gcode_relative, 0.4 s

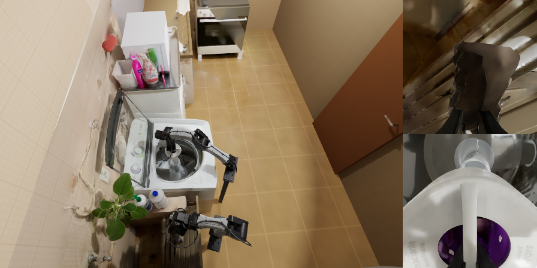R 477 -251 510, -3 3 -100, 37 -93 -4, 7. L 244 288 539, 42 31 -85, -20 -89 -42, 13. Camera 59 395 1939, 14 -50 -85, -96 -27 0

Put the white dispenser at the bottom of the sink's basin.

T1 G91 G1 X-14.6 Y8.5 Z32.3 A5.0 B-2.1 C1.4 S0.0
T2 G91 G1 X38.3 Y19.5 Z-25.6 A-5.1 B2.1 C5.7 S0.0
